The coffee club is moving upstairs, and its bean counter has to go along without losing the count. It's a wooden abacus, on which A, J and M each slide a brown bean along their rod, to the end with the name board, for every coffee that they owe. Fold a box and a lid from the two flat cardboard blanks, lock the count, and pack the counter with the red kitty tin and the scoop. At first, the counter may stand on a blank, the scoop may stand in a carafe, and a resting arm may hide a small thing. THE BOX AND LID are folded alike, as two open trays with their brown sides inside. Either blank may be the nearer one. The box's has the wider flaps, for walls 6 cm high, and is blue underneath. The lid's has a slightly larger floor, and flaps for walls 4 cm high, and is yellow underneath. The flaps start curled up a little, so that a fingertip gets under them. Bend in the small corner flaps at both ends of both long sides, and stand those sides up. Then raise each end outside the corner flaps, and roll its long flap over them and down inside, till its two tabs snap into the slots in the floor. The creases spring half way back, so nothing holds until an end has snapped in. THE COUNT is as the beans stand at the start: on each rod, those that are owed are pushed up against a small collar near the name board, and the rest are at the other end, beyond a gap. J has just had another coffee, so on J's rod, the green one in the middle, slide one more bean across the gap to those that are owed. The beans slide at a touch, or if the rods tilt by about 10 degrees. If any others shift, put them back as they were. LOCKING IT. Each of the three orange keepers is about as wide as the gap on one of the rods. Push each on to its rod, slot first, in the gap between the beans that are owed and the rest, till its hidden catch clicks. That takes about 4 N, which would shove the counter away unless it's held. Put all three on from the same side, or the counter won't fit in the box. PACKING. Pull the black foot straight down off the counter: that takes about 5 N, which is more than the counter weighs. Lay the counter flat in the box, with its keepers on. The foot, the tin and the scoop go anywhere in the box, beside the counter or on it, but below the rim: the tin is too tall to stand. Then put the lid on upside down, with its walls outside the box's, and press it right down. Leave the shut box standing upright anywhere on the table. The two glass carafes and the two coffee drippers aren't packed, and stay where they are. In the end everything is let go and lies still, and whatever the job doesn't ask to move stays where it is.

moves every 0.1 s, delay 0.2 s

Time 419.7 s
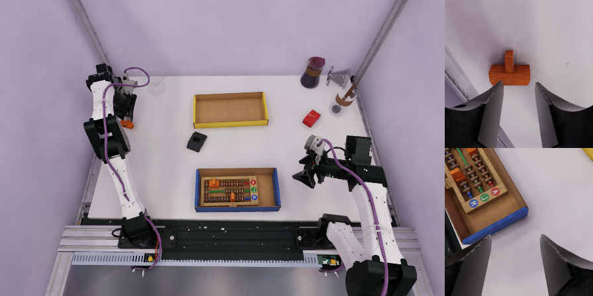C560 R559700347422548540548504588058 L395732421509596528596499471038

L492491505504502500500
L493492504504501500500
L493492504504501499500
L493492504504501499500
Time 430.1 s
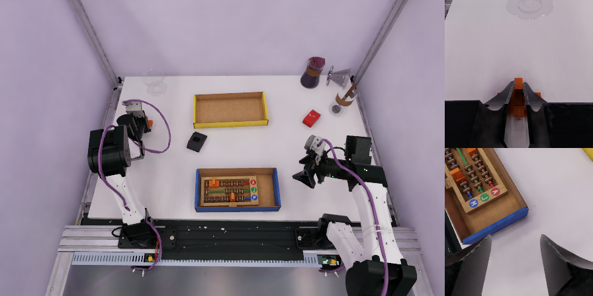C560 R559700347422548540548504588058 L413731425498518598600501502010

L501496505513496500492
L499496502508497500492
L498497500505497500492
L497498499503498500492
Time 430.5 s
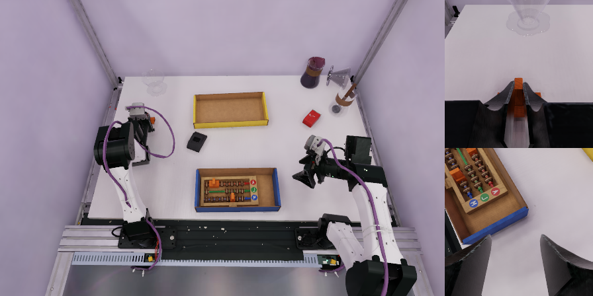C560 R559700347422548540548504588058 L414730428495506600600501505010

L497498499503498500514
L498498500502498500511
L498498500502498500510
L498497500503498501500
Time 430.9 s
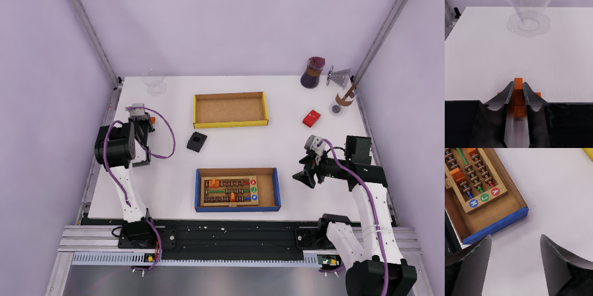C560 R559700347422548540548504588058 L414730427495506600600500505020

L498497500503498501500
L497497500503498501500
L497496500503498501518
L497495500503498501518
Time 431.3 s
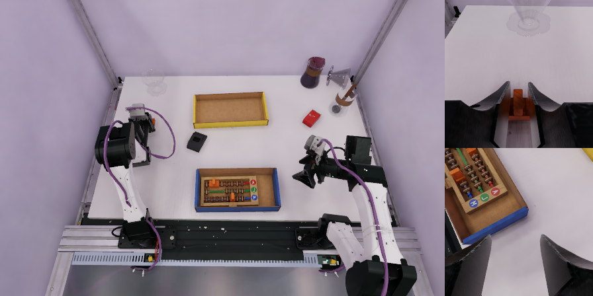C560 R559700347422548540548504588058 L414731427495506600600500505021

L497495500503499501514
L497495500503499501500
L497495500503499501500
L497495500503499501500
